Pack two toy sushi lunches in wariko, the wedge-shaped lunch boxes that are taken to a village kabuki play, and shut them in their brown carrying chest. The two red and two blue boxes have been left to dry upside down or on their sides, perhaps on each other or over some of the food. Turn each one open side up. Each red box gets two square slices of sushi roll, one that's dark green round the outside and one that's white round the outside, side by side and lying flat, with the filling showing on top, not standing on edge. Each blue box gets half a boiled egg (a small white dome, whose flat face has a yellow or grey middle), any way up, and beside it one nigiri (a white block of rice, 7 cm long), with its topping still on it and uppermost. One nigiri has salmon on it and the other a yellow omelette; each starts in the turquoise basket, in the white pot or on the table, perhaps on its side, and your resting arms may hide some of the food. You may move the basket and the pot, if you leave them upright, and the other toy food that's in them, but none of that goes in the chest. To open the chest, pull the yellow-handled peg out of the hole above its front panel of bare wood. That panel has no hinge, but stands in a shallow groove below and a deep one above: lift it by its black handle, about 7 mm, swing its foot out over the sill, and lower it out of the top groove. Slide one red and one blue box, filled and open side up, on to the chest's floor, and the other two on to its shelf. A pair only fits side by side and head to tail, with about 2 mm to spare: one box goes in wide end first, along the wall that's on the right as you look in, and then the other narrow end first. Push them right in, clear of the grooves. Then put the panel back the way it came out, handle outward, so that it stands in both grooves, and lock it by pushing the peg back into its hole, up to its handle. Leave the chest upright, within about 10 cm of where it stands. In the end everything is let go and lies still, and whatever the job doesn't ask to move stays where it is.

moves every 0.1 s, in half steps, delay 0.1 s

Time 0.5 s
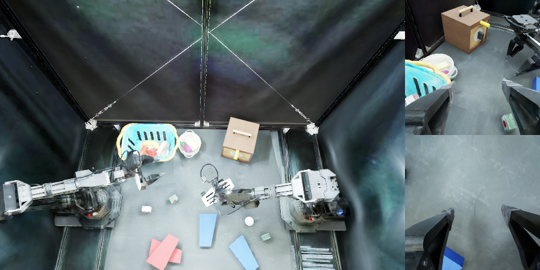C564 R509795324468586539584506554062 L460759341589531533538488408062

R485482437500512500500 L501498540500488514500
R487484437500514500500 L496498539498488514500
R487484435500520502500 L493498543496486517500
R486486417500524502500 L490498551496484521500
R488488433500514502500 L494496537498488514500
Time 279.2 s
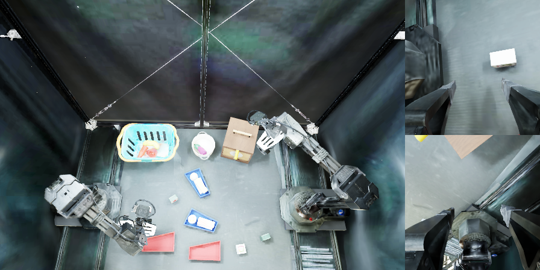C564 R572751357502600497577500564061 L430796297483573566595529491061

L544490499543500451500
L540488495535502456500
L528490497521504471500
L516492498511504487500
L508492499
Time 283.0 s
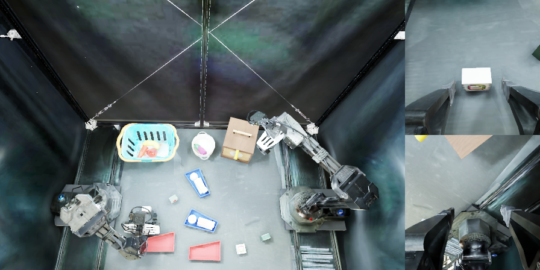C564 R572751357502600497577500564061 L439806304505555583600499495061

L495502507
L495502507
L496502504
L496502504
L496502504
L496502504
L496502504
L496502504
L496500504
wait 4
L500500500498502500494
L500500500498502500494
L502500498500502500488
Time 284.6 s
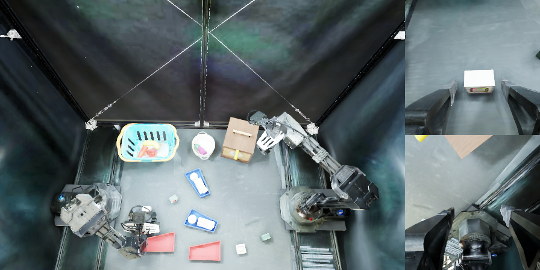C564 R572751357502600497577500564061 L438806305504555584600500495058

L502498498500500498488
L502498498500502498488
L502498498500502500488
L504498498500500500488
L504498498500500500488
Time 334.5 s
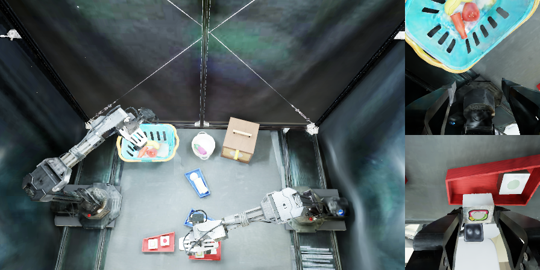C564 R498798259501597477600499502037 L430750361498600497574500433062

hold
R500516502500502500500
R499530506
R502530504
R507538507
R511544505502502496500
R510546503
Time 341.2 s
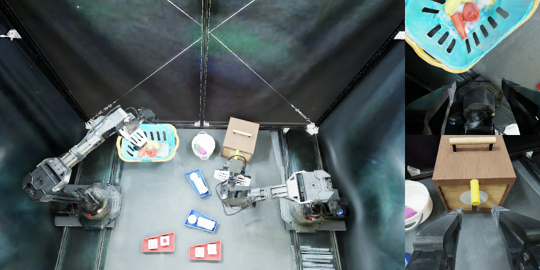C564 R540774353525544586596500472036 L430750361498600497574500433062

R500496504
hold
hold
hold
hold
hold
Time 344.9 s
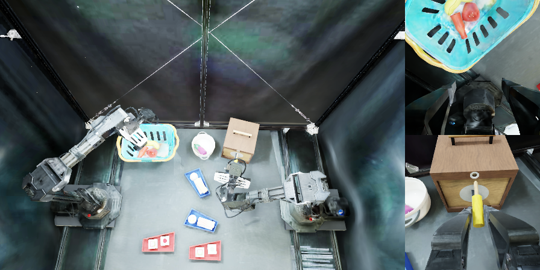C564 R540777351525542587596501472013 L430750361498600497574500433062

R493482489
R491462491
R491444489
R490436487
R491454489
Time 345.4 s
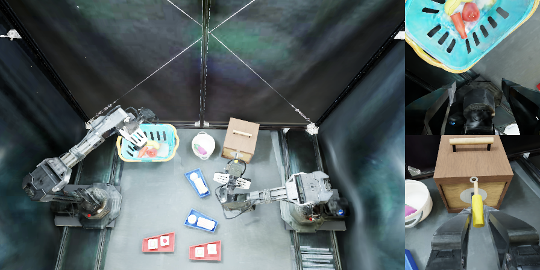C564 R540772350526542587596500471013 L430750361498600497574500433062

R491476491
R498492516
R505498540
R511500561
R520504570
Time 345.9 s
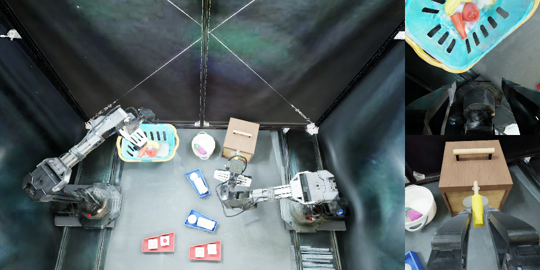C564 R540768353525542587596501472013 L430750361498600497574500433062

R520504570
R517502564
R511500545
R508502537
R508506531
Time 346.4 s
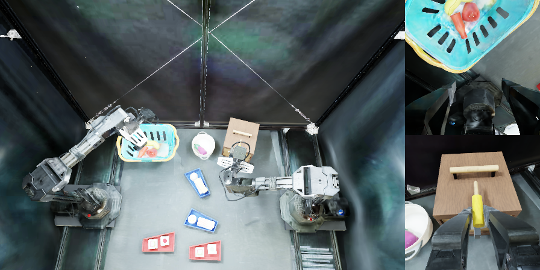C564 R544769367525542587596502471013 L430750361498600497574500433062

R507506529
R506504521
R504506516
R501510512
R501514512
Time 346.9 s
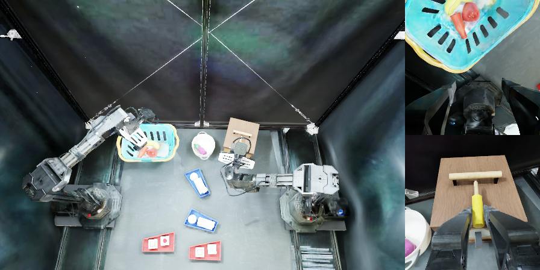C564 R545770371525542587596502472013 L430750361498600497574500433062

R501516510
R501520510
R501522510
R501518508
R500512504
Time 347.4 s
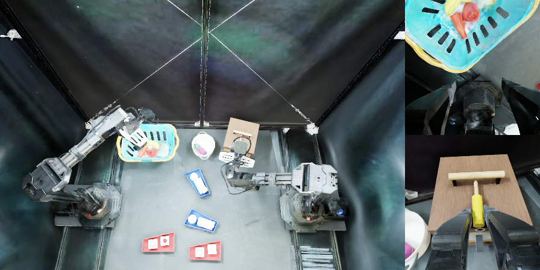C564 R545772373524542587596502472013 L430750361498600498574500433062

R500510502
R500510502
R500508502
R500508502
R500508502
R500508502
R500508502
R498506500
hold
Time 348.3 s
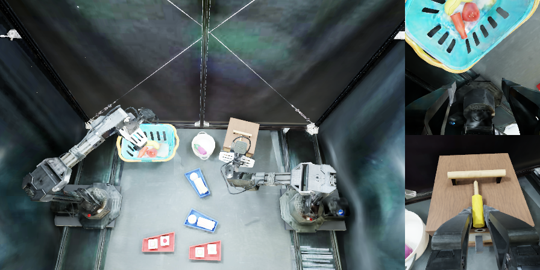C564 R545773374525542587596501472013 L430750361498600498574500433062

hold
R500502500500500500522
R500504500500500500522
R500502500500500500518
hold
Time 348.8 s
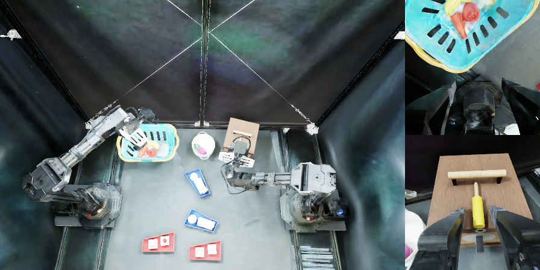C564 R545773374524542587596502472032 L430750361498600498574500433062

hold
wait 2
R493496471
R485488443
R477512424511500495500
R468536417525496493500
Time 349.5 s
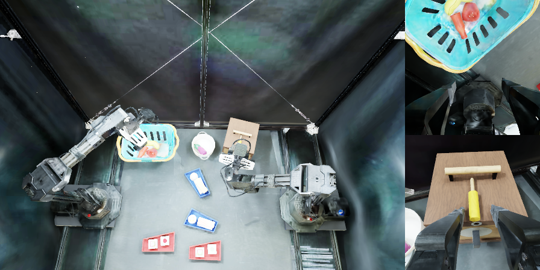C564 R545773369526541587596501471034 L430750361498600498574500433062

R474568431537496490500
R481584444545496487500
R491580461541496485500
R492568467535496486500
R492536479521498494500
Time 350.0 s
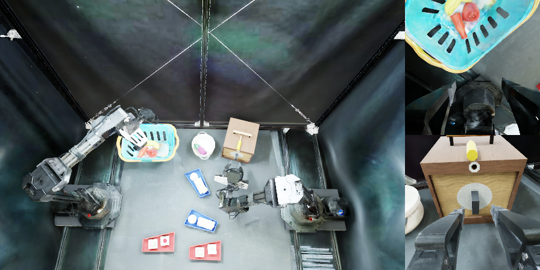C564 R542788357527514595596501472034 L430750361498600498574500433062

R492512487510498499500
R493498493
R493496495
R493494495
R495494494
R495496494
R495496494
R495496494
R495496494
R495494494
R495496494
R495496494
R499496510
R503498526
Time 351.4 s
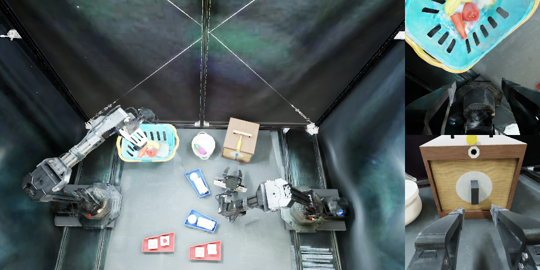C564 R541792355527508596596500473034 L430750361498600498574500433062

R509498539
R515500547
R515498547
R513498545
R509496529
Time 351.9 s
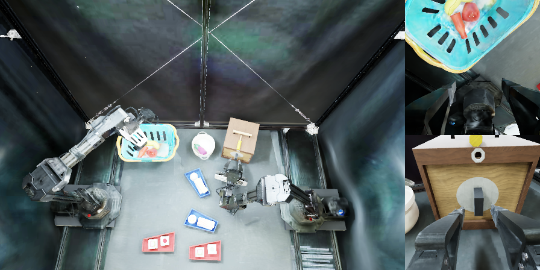C564 R543793364526507596596501474034 L430750361498600498574500433062

R505494511
R502494500
R500492498
R500492498
R500492498
R500492496
R500494496
R500494498
R500494498
R500494498
R500494498
R500494498
R498494498500500502466
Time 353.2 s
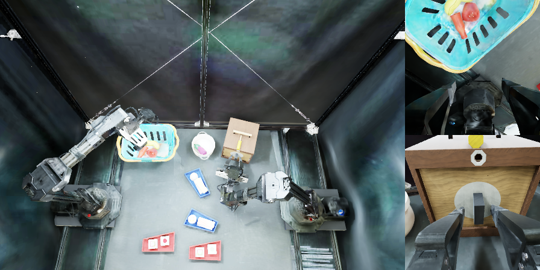C564 R544793367526507596596500473034 L430750361498600498574500433062

R498494498500500502466
R500496498500500500479
R500496498500500500489
R500496498500500500489
R500496498500500500489
R500488498
R500480498
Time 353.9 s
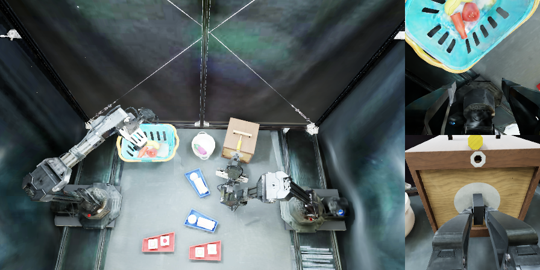C564 R544792367526507596596501473011 L430750361498600498574500433062

R498476498
R498474498
R500482498
R500484498
R498492498
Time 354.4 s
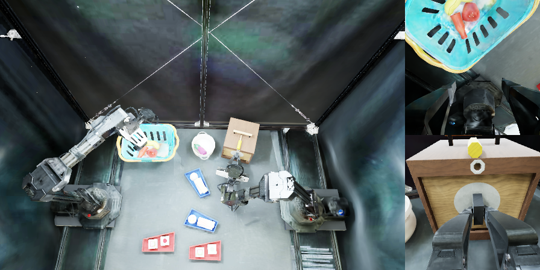C564 R544790367527508596596501473011 L430750361498600498574500433062

R498498498
R498500498
R498500498
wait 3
R498500498500500500490
R498500496498500500490
R498498496494500501490
R498498496492500503490
R496494498492500503490
R498492498492500503490
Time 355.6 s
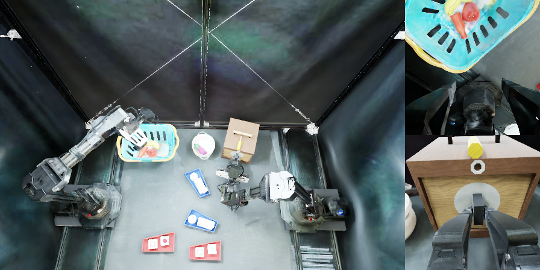C564 R544791366527511596596501473011 L430750361498600498574500433062

R498492496492500503490
R498492498492500503490
R498492498492500503490
R498492498492498503490
R498492496492498503490
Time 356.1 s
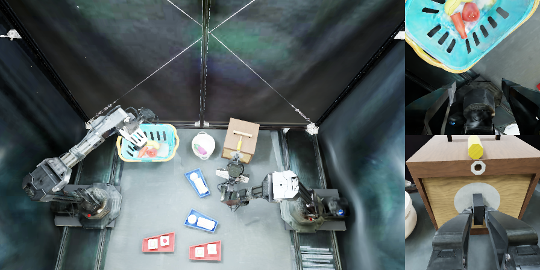C564 R544791365527517595596501473011 L430750361498600498574500433062

R498492496492500503490
R498492498
R498492498
R498500498
R498508498496500502490
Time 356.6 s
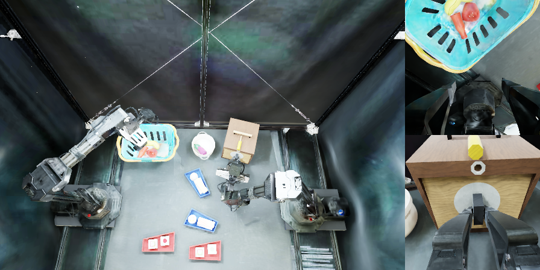C564 R544791365526520594596501473011 L430750361498600498574500433062

R498508498
R498514496494500501490
R498516496494500503490
R496516496494498503490
R498520496492498501490
R498522496492500501490
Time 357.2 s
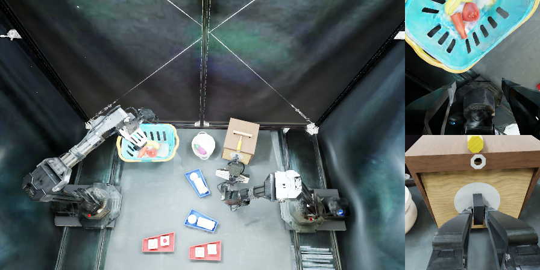C564 R544792365526524594596502473011 L430750361498600498574500433062

R500522496492500501490
R500516498
R500512498
R500508500
R500508500
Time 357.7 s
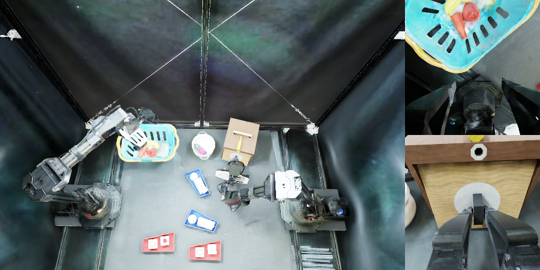C564 R543795364526527593596502473011 L430750361498600498574500433062

R500508500
R500508500
R500508500
R500508500
R500506500
R500506500
R500504500
R500504500
R500504500
R500504500
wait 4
R497500488
R493500475
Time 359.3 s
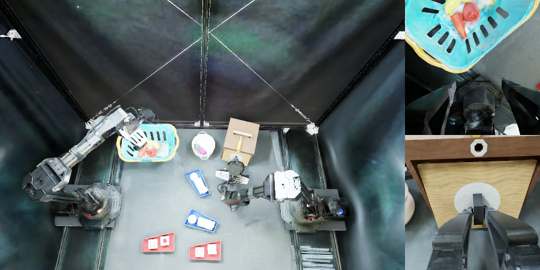C564 R544796364526527593596501473011 L430750361498600498574500433062

R485494459
R482488452
R482480448
R484472447
R493474438488494499490
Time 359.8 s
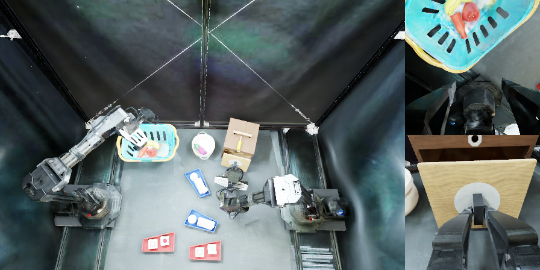C564 R542795355526527593596501473011 L430750361498600498574500433062

R504478431474488501490
R513482424464486500490
R519484421460484501490
R523486419460484501490
R523488417460484501490
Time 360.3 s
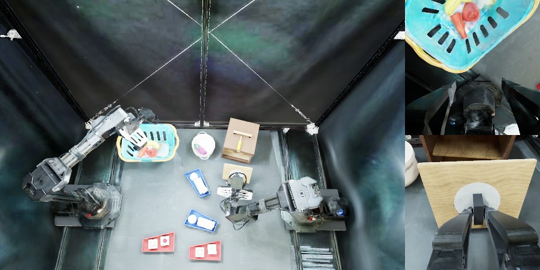C564 R543792340519546586598495481011 L430750361498600498574500433062

R523490417460484499490
R521492417460484499490
R523496419460484499490
R523498419458482499490
R523500419458482499490
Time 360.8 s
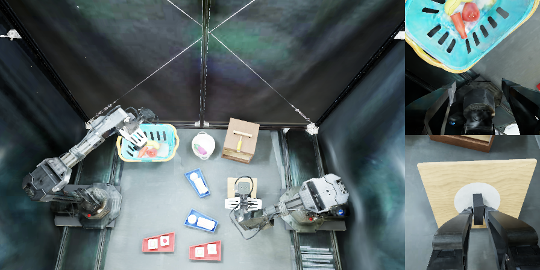C564 R547791322511571570599490495011 L430750361498600498574500433062

R523502417460484499490
R522508415460484499490
R522510415460482499490
R522514415458482499490
R522516415458484499490
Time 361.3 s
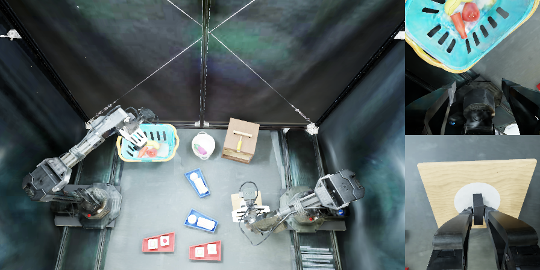C564 R552792304505589546599490511011 L430750361498600498574500433062

R523520417460484499490
R520520415460484499490
R520522415460482499490
R522522413458482499490
R521522417460484501490
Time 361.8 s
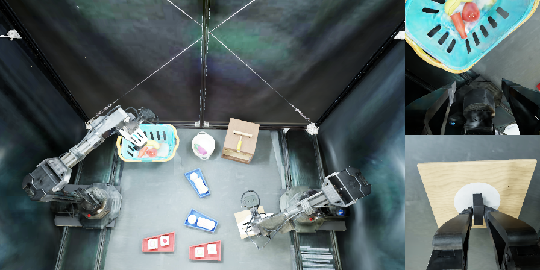C564 R557796286503598517597493525011 L430750361498600498574500433062

R520520425464486500490
R515516442472490499490
R510524461480494500490
R505528473488496501490
R504532479492496499490
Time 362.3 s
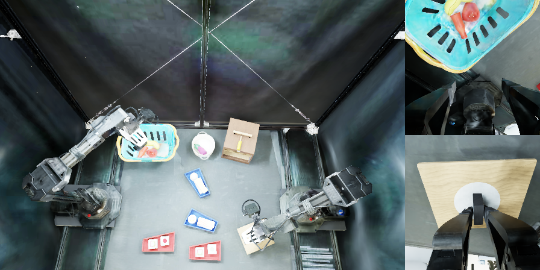C564 R560801274502600496594500533011 L430750361498600498574500433062

R506526485494496499490
R505524491
R504522496
R502524496
R502522496
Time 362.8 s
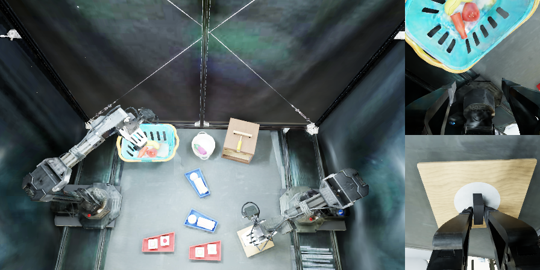C564 R560805272502600493594501533011 L430750361498600498574500433062

R502522498
R504520498
R504514498
R502508498
R504506498
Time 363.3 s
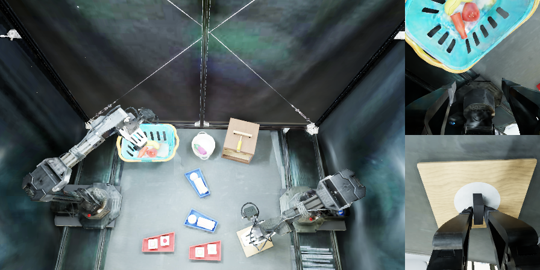C564 R560808271502600493594501533011 L430750361498600498574500433062

R502506498
R502506498500496500523
R504506498500496500523
R504504498500498500519
R504504498
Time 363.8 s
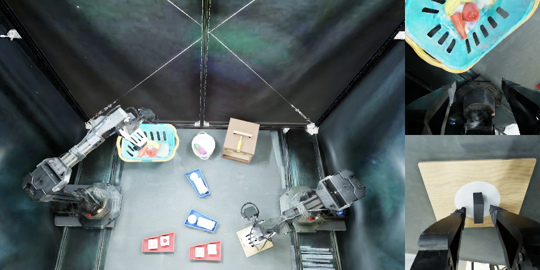C564 R560808271502600493594501534032 L430750361498600498574500433062

R502504498
R502504498
R502504498
R502504498
R502504498
R502504498
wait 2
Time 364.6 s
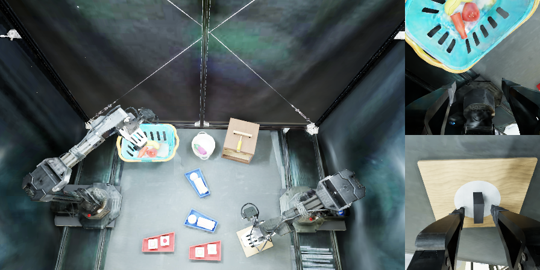C564 R560809271502600493594501534034 L430750361498600498574500433062

hold
R500472502
R499442506
R461434533515498508500
R422444559532500516500
R391464583545500523510
R380478596553500524510
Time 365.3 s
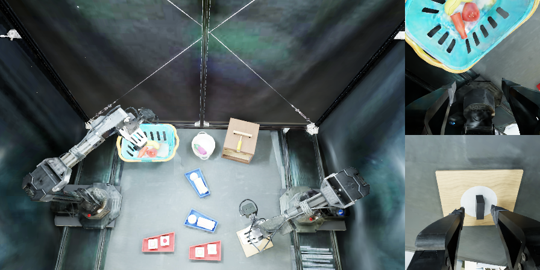C564 R555800278499600505593499536036 L430750361498600498574500433062

R375486601557500524511
R373486601557500526506
R373484601557500526517
R373484603557500526514
R375482603557500526508
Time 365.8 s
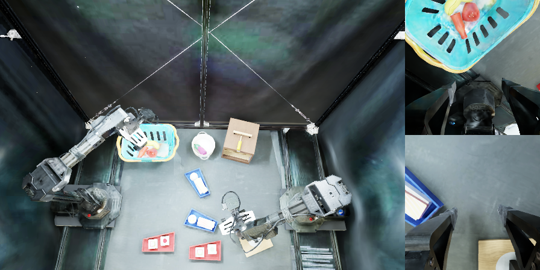C564 R530799298483588545593500536057 L430750361498600498574500433062

R375480603557500526500
R389478589551500522500
R406480577543500521500
R439480549526500515500
R467480526513500509500
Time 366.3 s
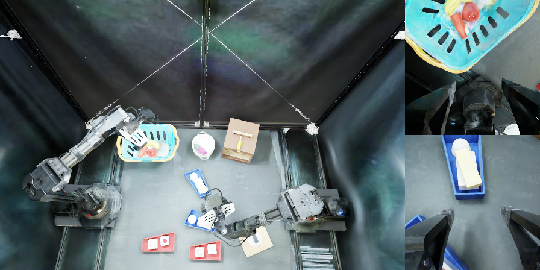C564 R509798316472563573593499537061 L430750361498600498574500433062

R483480512505500507500
R487482508503502506500
R491484507501502506500
R491484507501502506500
R491484507
R491484507501502506500
R493484507501502506500
R493484507501502506500
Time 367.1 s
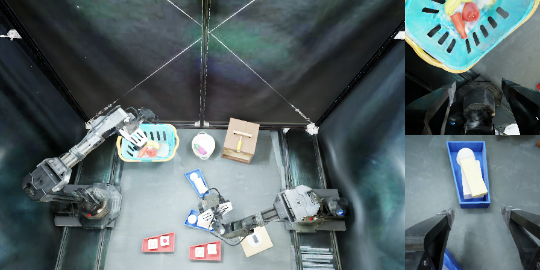C564 R507798318471560575593499538061 L430750361498600498574500433062

R493484507
R493486507
R493486507
R493486507
R495486507
R495486507
R494486505
R494486505
R494486505
R494486505
R494486503
R494486503
R496488502
R496490500
R496490500
R496490500
R496490500
R496490500
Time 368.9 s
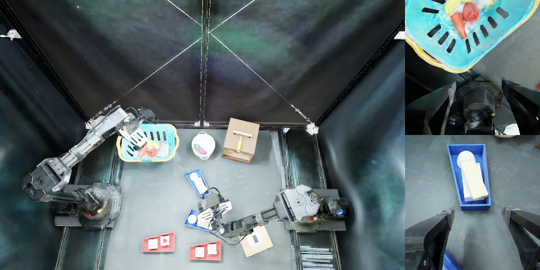C564 R506797319470559575593500537061 L430750361498600498574500433062

R498492500
R498492500
R498494500
R498494500
R498494500
R498494500
R498494500
R498496502
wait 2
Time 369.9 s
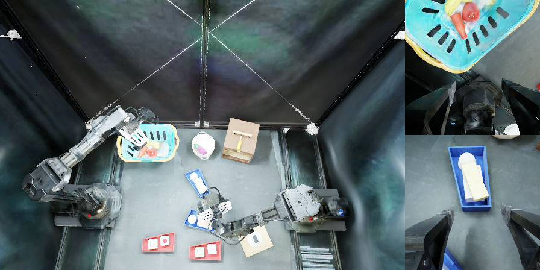C564 R506796319470559575593501537061 L430750361498600498574500433062

hold
R500516500
R500530500
R502540498
R506538499
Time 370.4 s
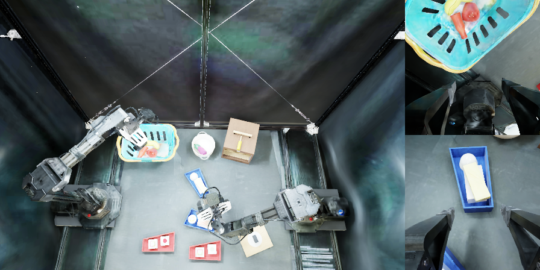C564 R505797319469559575593503536061 L430750361498600498574500433062

R506534501
R506536499
R508536499
R508536501501500494500
R508536501
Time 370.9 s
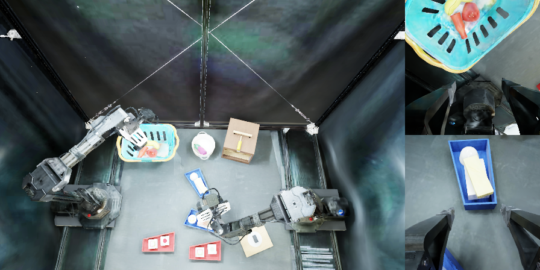C564 R505801319469558575593503536061 L430750361498600498574500433062

R510536501
R508532501
R508526499
R508522501
R508518501
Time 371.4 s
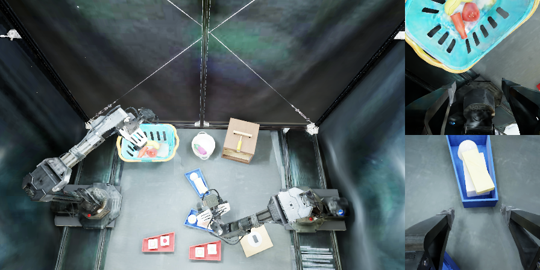C564 R505804319469558575593503536061 L430750361498600498574500433062

R508516499
R508516501
R508516501
R508516499
R506514501
R506510499
R504506500
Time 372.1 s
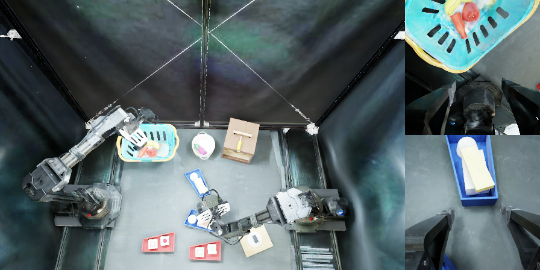C564 R505806319470559575593502536061 L430750361498600498574500433062

R504504500
R504504500
R504504500
R504502500
R504502500
R504504500
R504504500
R504504500
R504504500
R504502500
R504504500
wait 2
R497504512
R491506523
R488506532
R486504536
R487500526
R487496512
